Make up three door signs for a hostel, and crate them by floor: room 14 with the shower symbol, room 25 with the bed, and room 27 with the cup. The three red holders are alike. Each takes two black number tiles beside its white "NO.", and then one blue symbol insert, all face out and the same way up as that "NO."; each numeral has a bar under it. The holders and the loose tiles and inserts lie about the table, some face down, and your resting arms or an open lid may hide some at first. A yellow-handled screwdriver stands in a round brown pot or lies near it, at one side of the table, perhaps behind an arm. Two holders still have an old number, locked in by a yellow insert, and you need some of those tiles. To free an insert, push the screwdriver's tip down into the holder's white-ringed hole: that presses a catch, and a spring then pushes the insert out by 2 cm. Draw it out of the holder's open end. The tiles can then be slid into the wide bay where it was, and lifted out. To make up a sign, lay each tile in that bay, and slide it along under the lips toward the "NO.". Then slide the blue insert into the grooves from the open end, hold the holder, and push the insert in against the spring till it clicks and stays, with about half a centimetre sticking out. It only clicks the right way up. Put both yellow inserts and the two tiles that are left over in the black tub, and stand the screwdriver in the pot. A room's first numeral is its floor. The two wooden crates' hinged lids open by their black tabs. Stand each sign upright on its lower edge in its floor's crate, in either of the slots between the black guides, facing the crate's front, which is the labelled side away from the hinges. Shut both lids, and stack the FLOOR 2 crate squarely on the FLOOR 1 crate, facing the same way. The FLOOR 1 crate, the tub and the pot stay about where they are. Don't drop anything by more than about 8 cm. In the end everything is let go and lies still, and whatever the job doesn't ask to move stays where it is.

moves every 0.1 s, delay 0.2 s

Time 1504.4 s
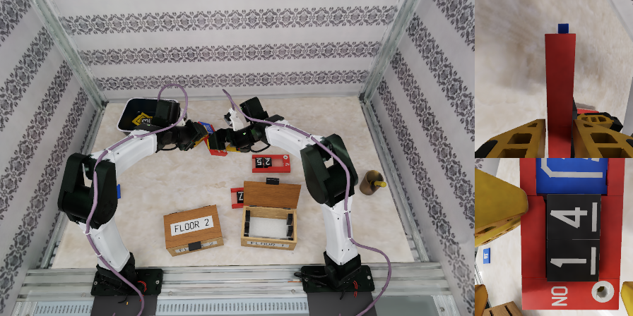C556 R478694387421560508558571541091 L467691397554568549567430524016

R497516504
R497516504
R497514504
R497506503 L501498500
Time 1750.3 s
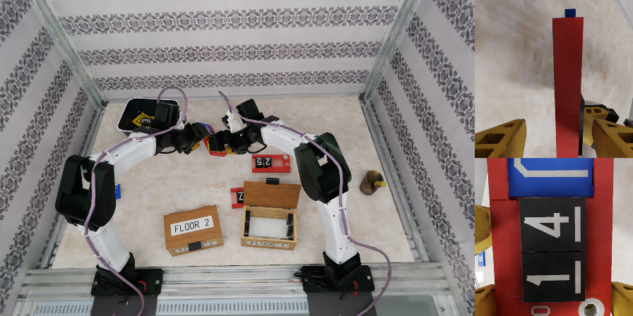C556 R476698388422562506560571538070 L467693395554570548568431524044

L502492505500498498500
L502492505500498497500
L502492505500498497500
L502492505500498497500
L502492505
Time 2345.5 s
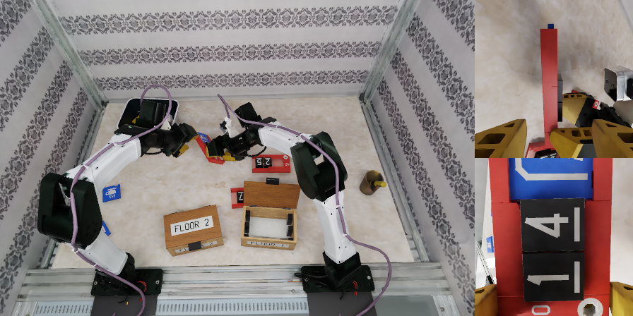C556 R475702382421561495556576533070 L458684386550573547565433534043

L500514500496498502500
L500514500496498502500
L499514500496498502500
L499511500497499502500
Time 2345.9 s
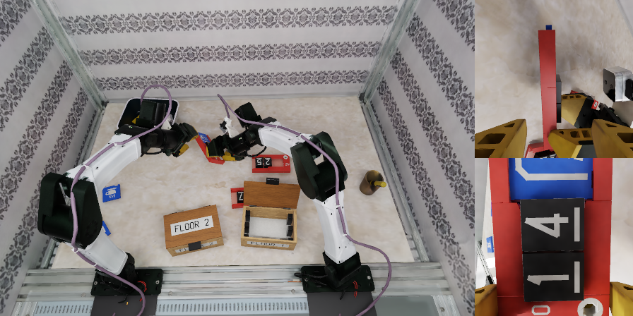C556 R475702382421561495556576533070 L459684387550573547565433534043

L498506499
L498503499
L499502499
L499502498
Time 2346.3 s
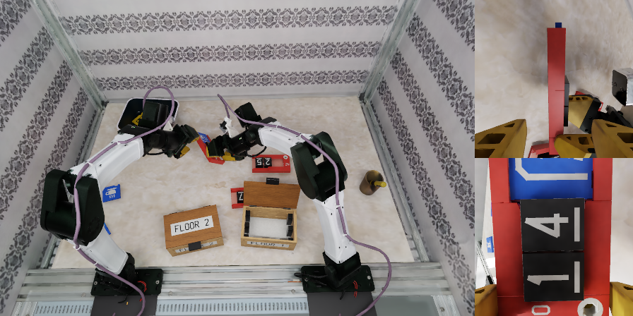C556 R475702382421561495556576533070 L459686387549574546566434536043

L499501498
L500501498
L500501498
L500501498
L500501498
L499501498
L499501498
L500501499
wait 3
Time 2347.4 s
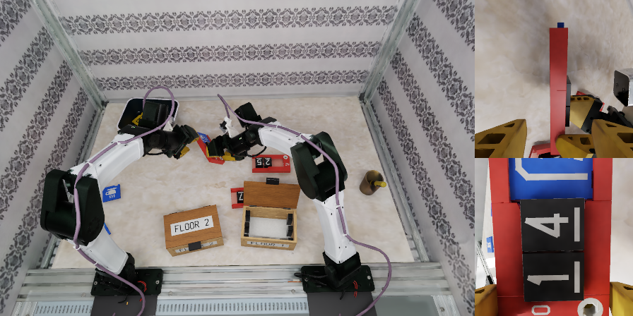C556 R475702382421561495556576533070 L459687387549575545566435537043

L505503505501500499500
L510507510503501498500
L513512512502501497500
L513513513503501497500
L511511511503500498500
L509508510503500498500
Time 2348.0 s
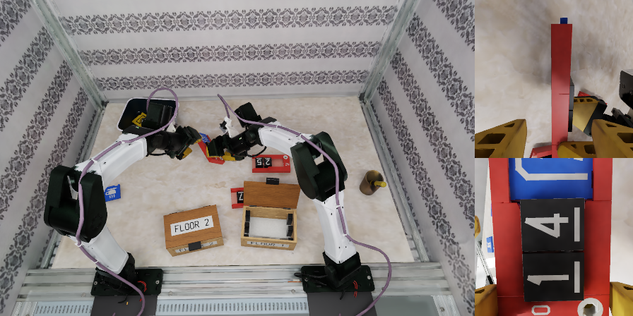C556 R475702382421561495556576533070 L461690387549575544566435537043

L507506508
L505507507
L505508506501500499500
L506508506
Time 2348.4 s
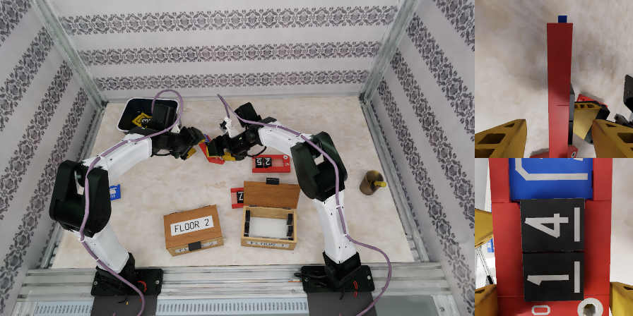C556 R475702382421561495556576533070 L463693389550575544566434536043

L506510506
L505507506
L503503506
L502501505
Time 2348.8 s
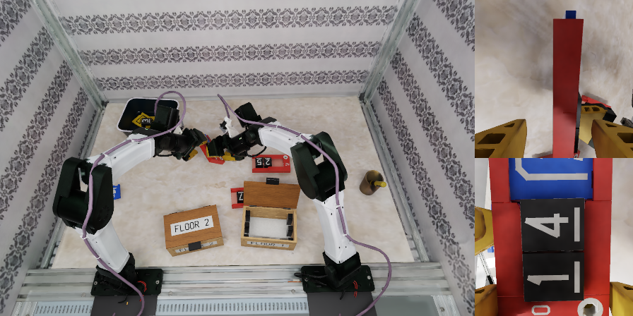C556 R475702382421561495556576533070 L465696390551575542566435537043

L501501505
L501502504
L501502504
L501502503
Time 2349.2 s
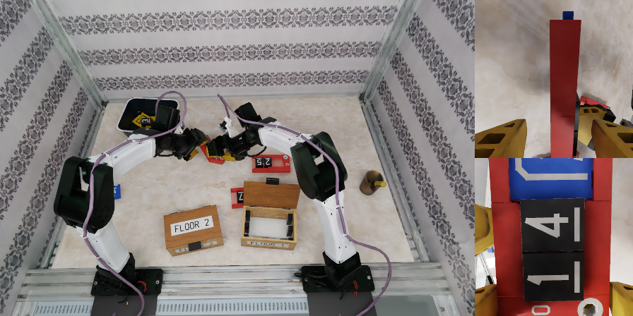C556 R475702382421561495556576533070 L465695390551575543566434536043

L500503501
L500503500
hold
hold
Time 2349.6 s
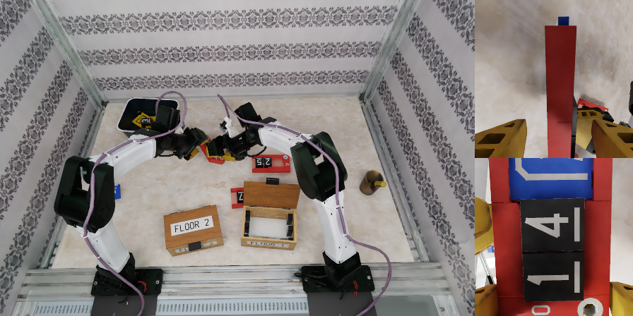C556 R475702382421561495556576533070 L465696391551574544565433536043

hold
hold
L500500499499500501465
L500500499499500501465
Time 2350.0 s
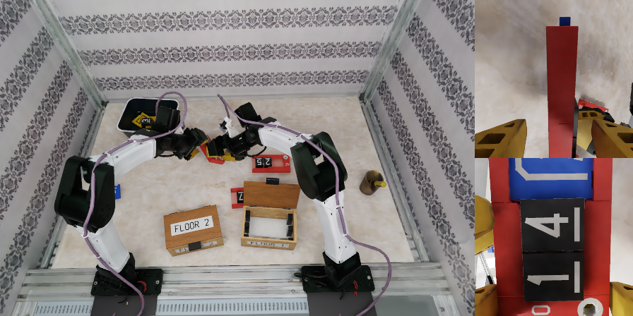C556 R475702382421561495556576533070 L465696391551573544565433536043

L500500499499500501482
L499500499499500501493
L500500499499500501493
L500500499499500501493
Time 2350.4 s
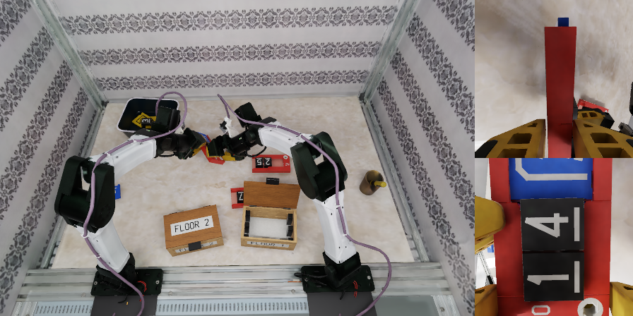C556 R475702382421561495556576533070 L465696391551573545565433535016

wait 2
R500500500500500500522
R500500500500500500522
R500501500500500500515
L502491505503501497490
R501502500 L503486508505501496490
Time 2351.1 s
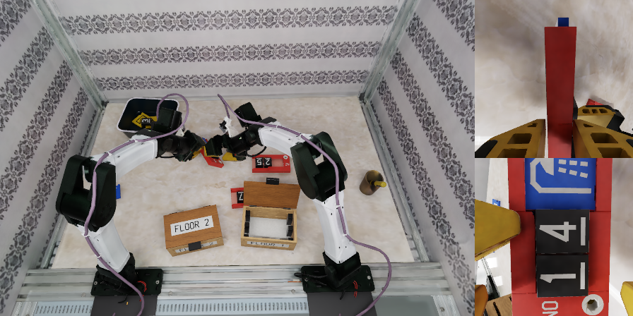C556 R475701383420560495555576534090 L464699389548577541567437539016

R501502499 L503486508506501496490
R510499497498499498500 L503486508505501496490
R520496495497499497500 L503486507505501496490
R528489495497499497500 L504488505504501497490
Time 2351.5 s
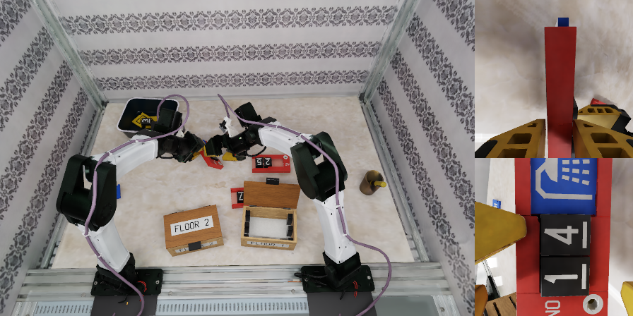C556 R475701383420560495555576534090 L464699389548577541567437539016

R533482496497500498500 L504490503504501497490
R532479497 L502492502502501498490
R525483495 L501494501
R519488494498500497500 L500495499
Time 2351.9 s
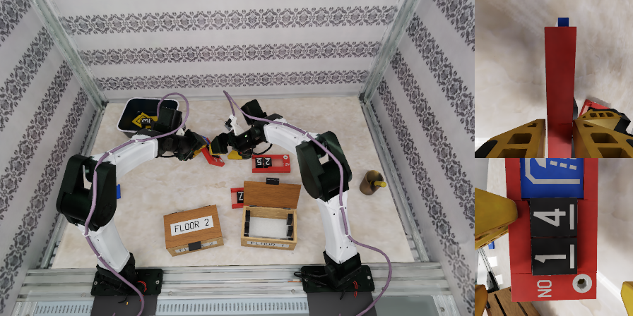C556 R482697384421561495556576533090 L465697391550575543566435537016

R515491494498501497500 L499496499
R513493495499501497500 L499497499
R508496496 L499497499
R504501495 L499499499
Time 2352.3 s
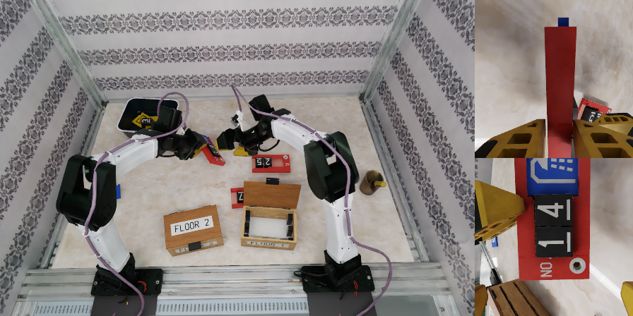C556 R485694383421561495556576533090 L466697391551575543566434536016

R501507494498500497500
R500509494498500497500
R498510494498500497500 L499502499
R497511494498500497500 L499502499
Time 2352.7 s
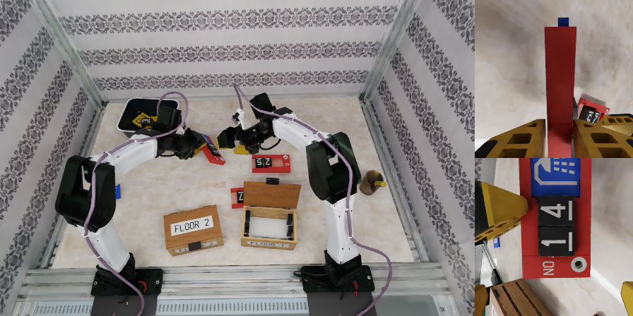C556 R485693384420560496556576533090 L466696391551574544566434536016

R497511494498500497500 L499502499
R499511495498500497500 L499502499
R501511497498501497500
R502511497497501497500 L499502499
R502511497497501497500 L499502499
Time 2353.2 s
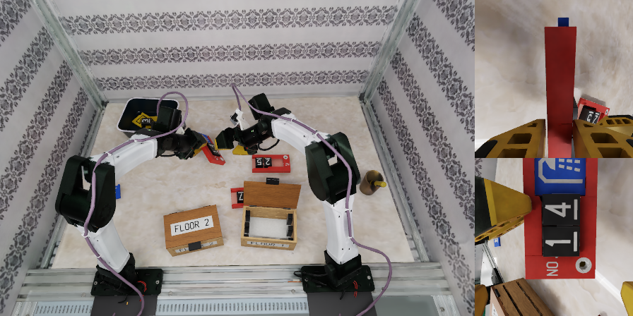C556 R484692383420560496556576534090 L466696391551574544566434536016

R502511497498501497500
R502511497498501497500
R502511497498501497500
R501509497498501497500
R501507498
R501505499
R501504500
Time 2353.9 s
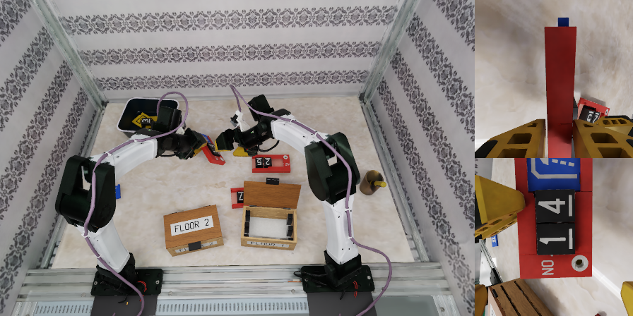C556 R484694382422562495557575532090 L466696391551574544566434536016

R501503500
R500502500
R500502500
R500502500
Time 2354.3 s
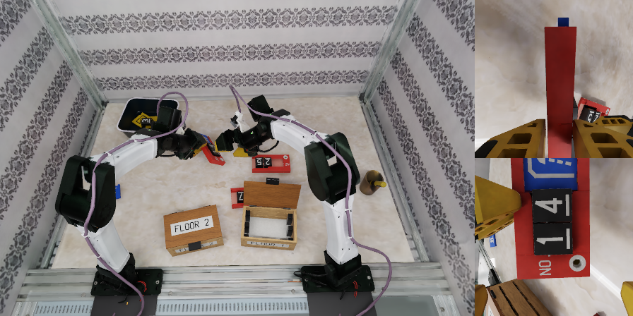C556 R485695382422562496558575532090 L466696391551574543566434536016

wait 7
R493504501499499502500
R487507502499499503500
R482510502499499503500
R480506502500498504500
R481501503502498505500
R484498505503499505500
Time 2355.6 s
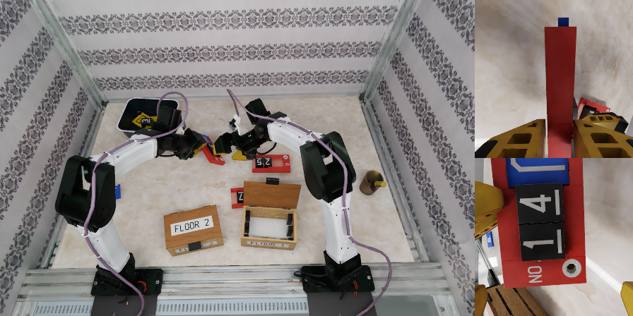C556 R482699381423563493559575529090 L466696391551574543566434536016

R487494506504499505500
R488495505503499504500
R488497504503499504500
R488499503503499503500
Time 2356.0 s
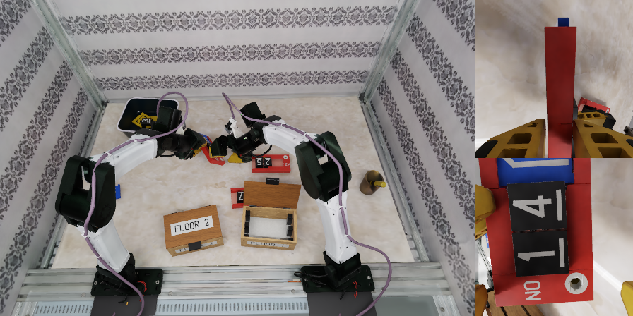C556 R479701381422562492558576529090 L466696391551574543566434536016

R487499503503498503500
R490497503503499503500
R492496505503499503500
R494494506503500503500
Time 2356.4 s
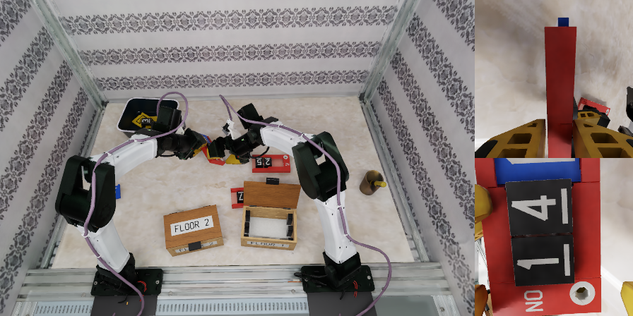C556 R477703380422562491558576529090 L466696391551574543566434536016

R495493506504499503500
R495493506504499503500
R495493506504499503500
R495494506503499503500
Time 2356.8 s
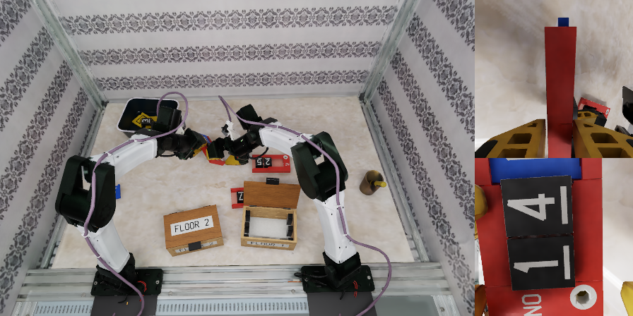C556 R477703380422562491558576529090 L466696391551574543566434536016

R496494504503499503500
R497496502
R498497500
R499498499
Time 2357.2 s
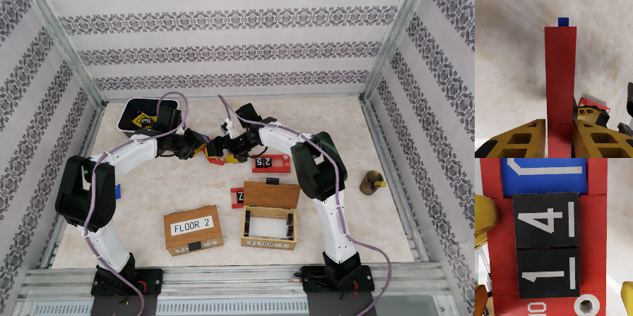C556 R476702381421561493557577531090 L466696391551574543566434536016

R499498498
R499499498
hold
hold
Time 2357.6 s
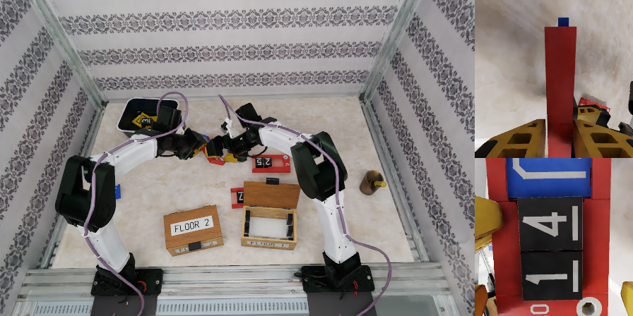C556 R475702382421560493556577531090 L466696391551574543566434536016

hold
hold
R500500499500500500469
R501500499500500499469
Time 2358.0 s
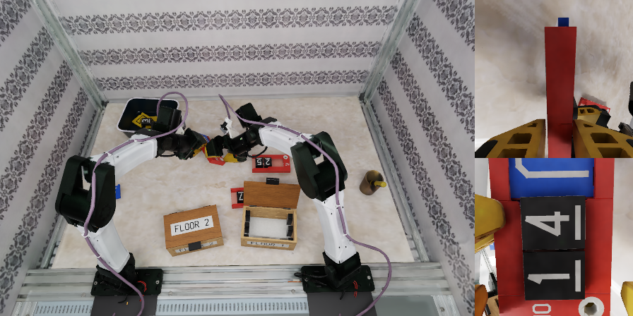C556 R475702381420560492555577531090 L466696391551574543566434536016

R501500500500500499484
R500499499499500500490
R501499499500500500490
R500500499500500500490
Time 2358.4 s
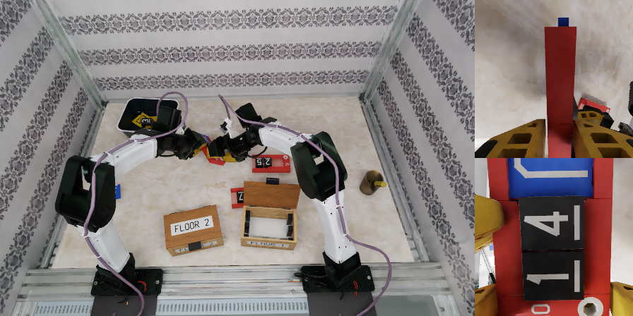C556 R475702382421560493555577532070 L466696391551574543566434536016

R500500499
R501500499
L500500500500500500522
L500500500500500500522
L500500500500500500517
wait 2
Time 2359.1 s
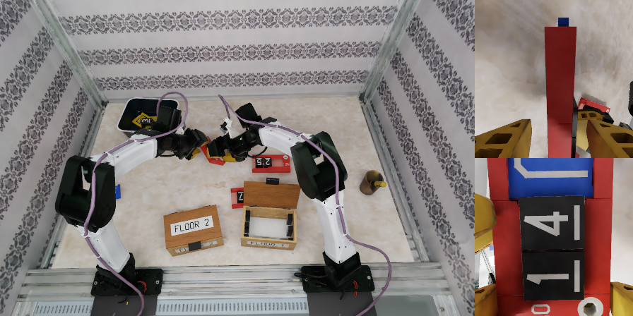C556 R475702382421560493555577532070 L466696391551574543566434536037

hold
L494497494498500501500
L487494487496500502500
R500498501 L481486481496500502500
R500497501 L479482478495500502500
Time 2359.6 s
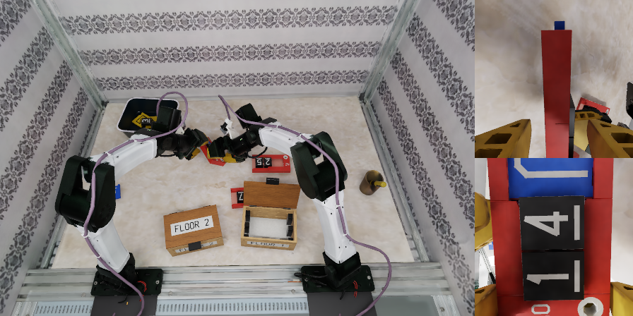C556 R476702381421561492556577531070 L465695390551574544566434536037

R500498501 L481484476495500502500
R500498501 L488493479494501502500
R500498501 L492497484494501502507
R500498501 L494498489495500502507
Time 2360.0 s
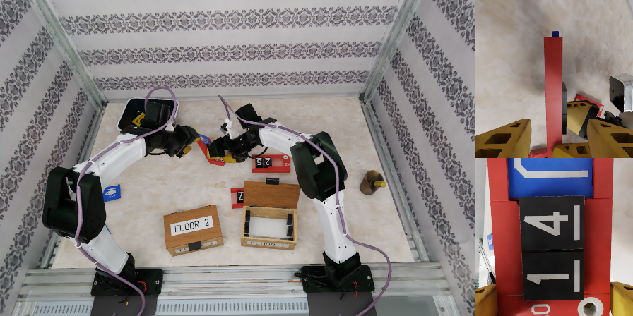C556 R476702381421561492556577531070 L459687387549574546566434537037

R500498501 L494495493496499501500
R499498501 L496493496
R500498501 L499495499
R500498501 L503498501
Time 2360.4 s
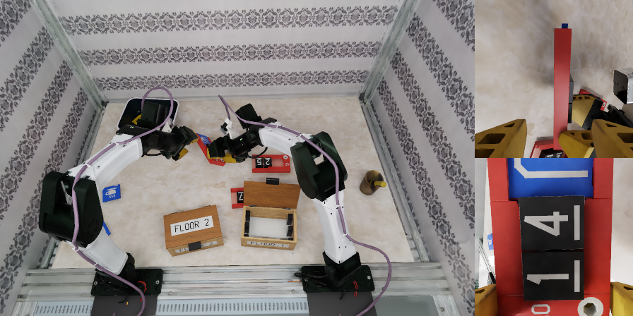C556 R476702381421561492556577531070 L457686385548576544566436539043

R499498501 L505500502
R500498501 L507502503499501500500
R500498501 L508504505
R499498501 L507504505
R499498501 L507504505
R499498501 L507504505
R500498501 L507504505
R500498501 L507504505
R500498501 L505503505
R500498501 L503502504
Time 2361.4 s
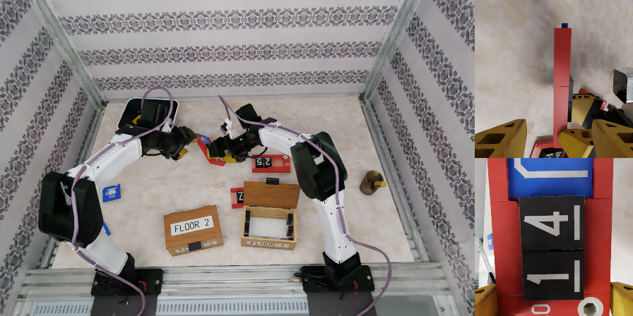C556 R476702381421561492556577531070 L458687385548576543567436539043

R500498501 L501500503
R500498501
R500498500
R500498500
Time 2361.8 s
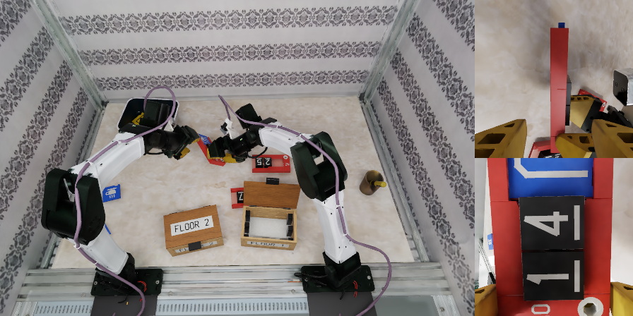C556 R476702381421561492556577531070 L459687386548576543566436539043

R499498500
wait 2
L505504505502500499500
L510507510504501497500
L513513511503501497500
L511517508
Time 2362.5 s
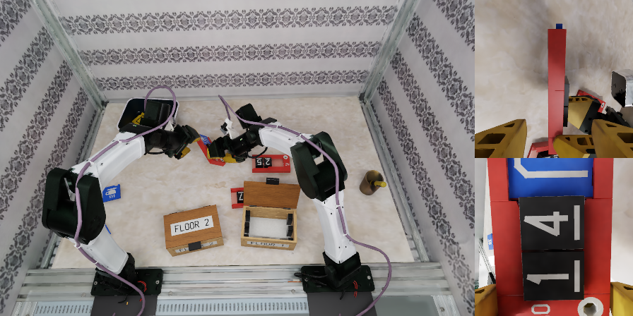C556 R476702381421561492556577531070 L460687387549576544566435538043

L508519503
L506518500
L503516498
L501518496497500501500
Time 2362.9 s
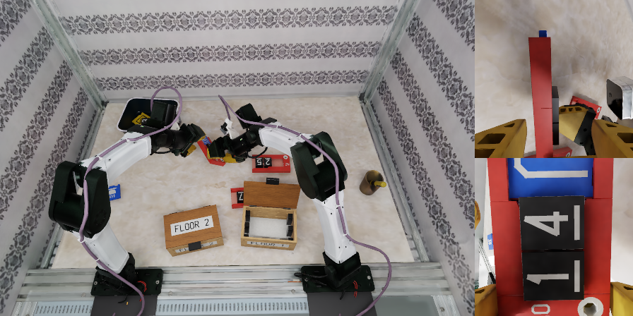C556 R476702381421561492556577531070 L464690390551573546565433535043

L500520495496500501500
L500521495496500502500
L501521495496500502500
L501519495496500502500
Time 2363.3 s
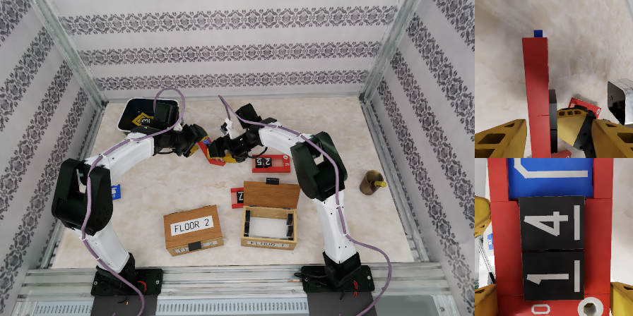C556 R476702381421561492556577531070 L466692391551573545565432535043

L499516495497500501500
L498512495
L497510495
L497510494
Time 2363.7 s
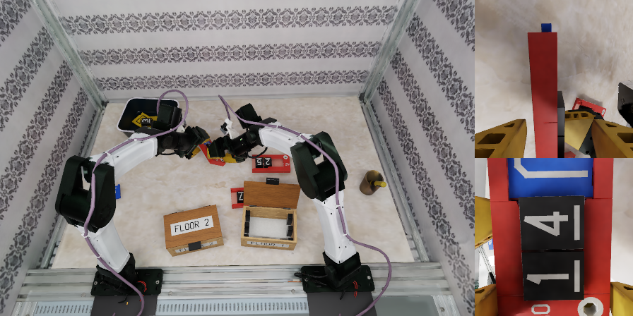C556 R476702381421560492556577531070 L466694391551574544565433536043

L497510494
L496511494
L496510494
L497507495
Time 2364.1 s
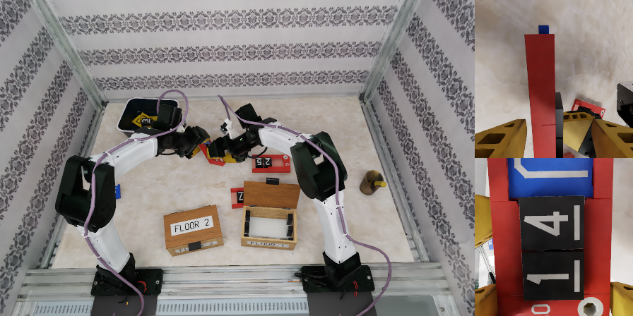C556 R475702381421560492556577531070 L466695391551574544565433536043

L498503498
hold
hold
hold
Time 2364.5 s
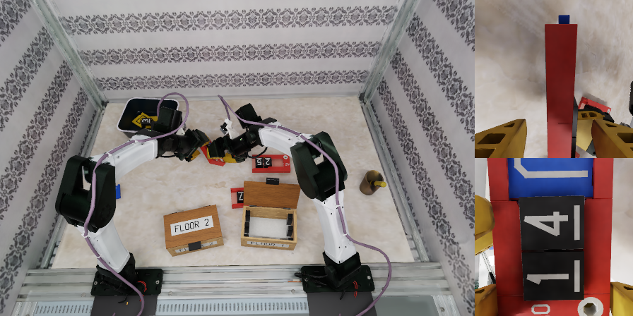C556 R475702381421560492556577531070 L466697390551575543566434537043

L499500500500500500465
L499500500500500500465
L499499500500500500482
L500499500500500500493
L500499500500500500493
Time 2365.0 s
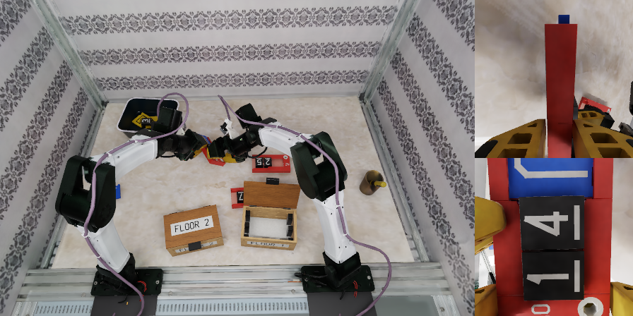C556 R475702381421560492556577531070 L466697390551575543566434537016

L500500500500500500493
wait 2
R500499501500500500522
R500499501500500500522
R501500500500500500515
R502505498 L501498501
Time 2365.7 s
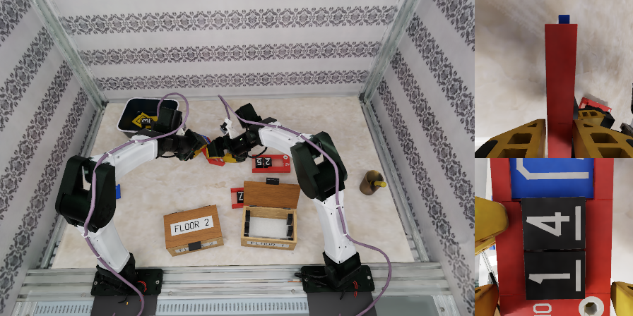C556 R475701382420560493555577532090 L466697390550575543566435538016

R503510497497500498500 L501498501
R503511496497500498500 L501497501
R513508494495499497500 L501498501
R523505491494499496500 L501498500
R535498489493498494500 L497492498500499499490
R545490489492499492500 L493486496500498498490
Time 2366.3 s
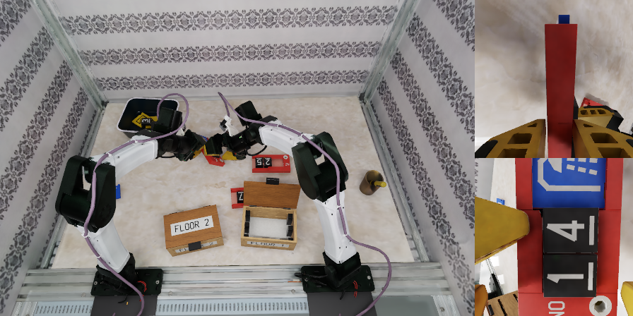C556 R475700381420560492554577533090 L466697390550575543566435538016

R544487489493499492500 L492483495
R539478486495499490500 L498478490501498493490
R531473482497498489500 L503474486502497490490
R528473481498498488500 L509472484503497488490
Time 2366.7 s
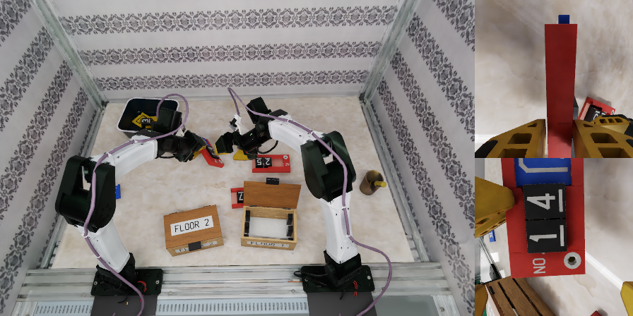C556 R485697381423563490558576529090 L465698389549576542566436540016

R524480485498499488500 L512472489504498488490
R514490487499499489500 L513475493505499489490
R506498489499499490500 L515478492505501490490
R502501491500499491500 L516481491505502491490
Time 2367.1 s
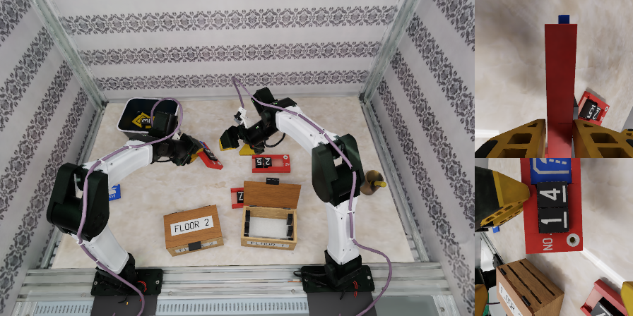C556 R490685377426567489561572532090 L464696385551575543559434545016

R499499491501499493500 L515481492505503492490
R498502493501499494500 L513479496506503492490
R500505495500500495500 L511478499507503493490
R501508497500501495500 L510478499507503494490
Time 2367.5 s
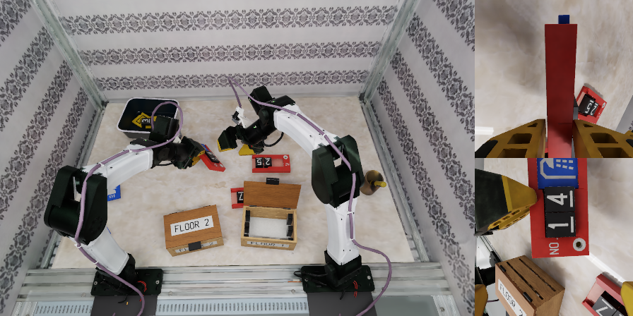C556 R488685375429569488563570534090 L465697382552574542557433547016

R500510497500501495500 L510478499506503494490
R498511498500501496500 L510478499506503494490
R500511499500501496500 L510479499506503494490
R502511499499502496500 L509481500506503495490
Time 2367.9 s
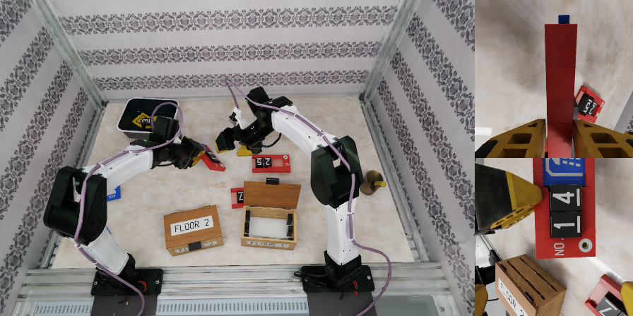C556 R487685375429569488562570535090 L465696382553573543557432546016

R505512499499502495500 L506488500504502497490
R505512499499502495500 L503496500
R505512498498502495500
R505512498498502495500 L499502500
